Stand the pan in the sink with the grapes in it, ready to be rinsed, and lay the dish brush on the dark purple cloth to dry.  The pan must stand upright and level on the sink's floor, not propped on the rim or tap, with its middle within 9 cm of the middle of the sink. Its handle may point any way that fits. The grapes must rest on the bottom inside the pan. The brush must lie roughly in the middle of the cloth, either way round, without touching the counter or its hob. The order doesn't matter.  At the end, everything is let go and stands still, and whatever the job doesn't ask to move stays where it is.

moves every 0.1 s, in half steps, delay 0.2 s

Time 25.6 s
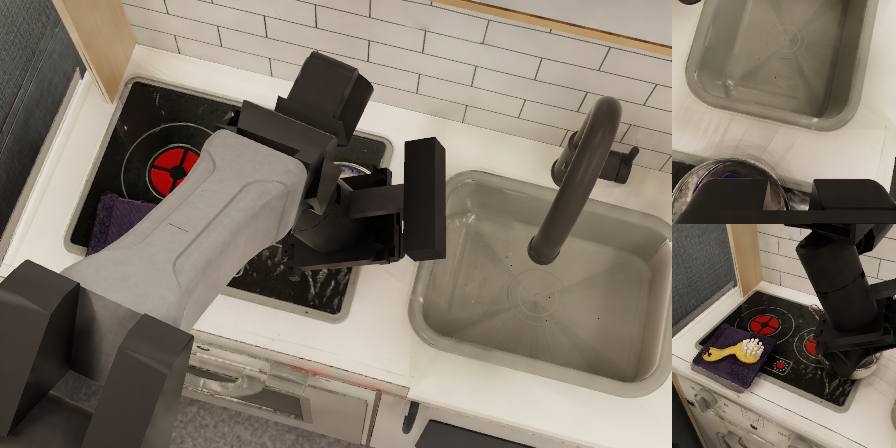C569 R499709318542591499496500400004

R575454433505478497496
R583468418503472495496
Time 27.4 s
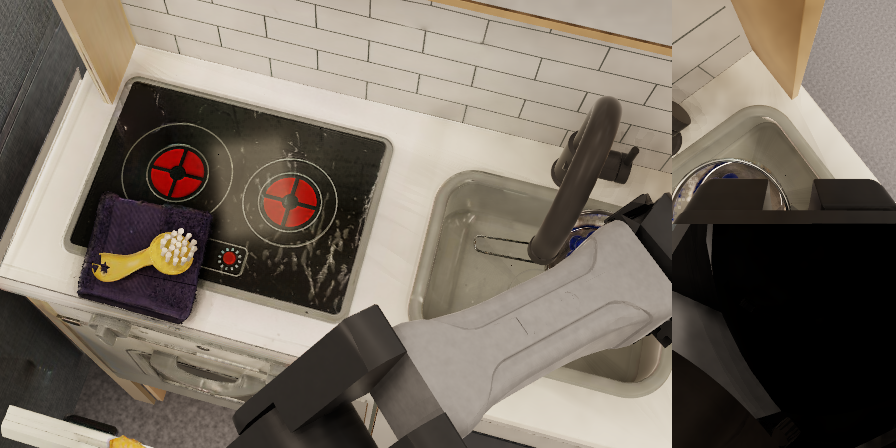C569 R565705306534590527561501421004

R495494503
R498492506
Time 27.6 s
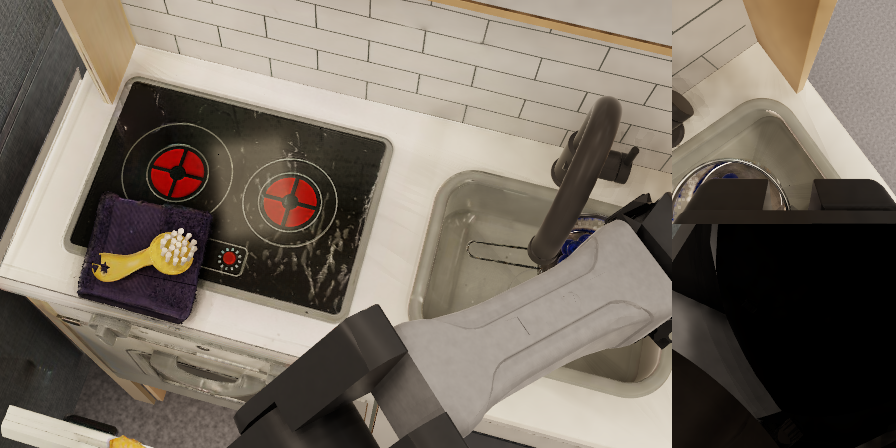C569 R564706305531591527563502422004

R501492504
R501496504
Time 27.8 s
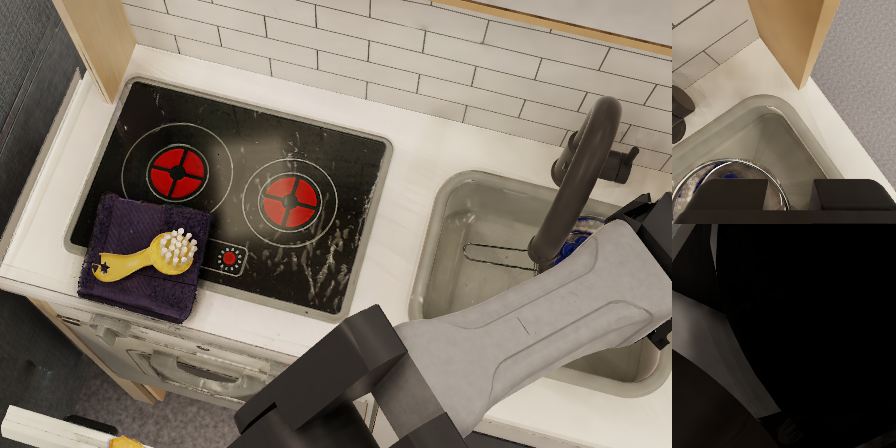C569 R563706305530591527564502423004

hold
hold
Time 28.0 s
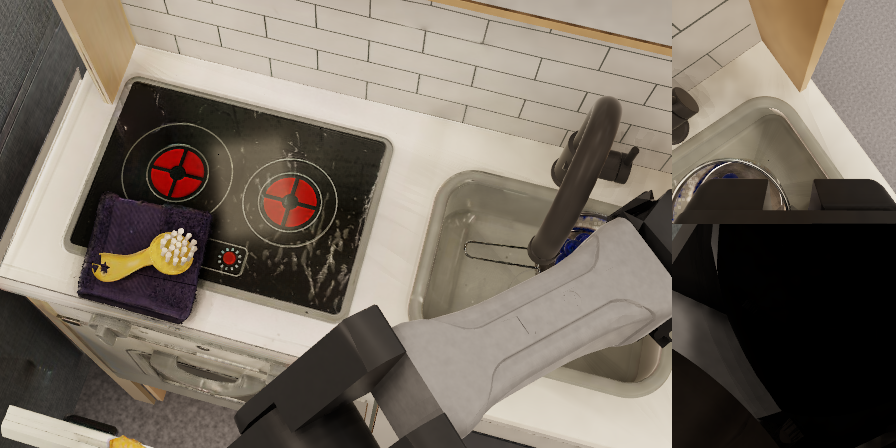C569 R564705306530591528564502423004

hold
hold
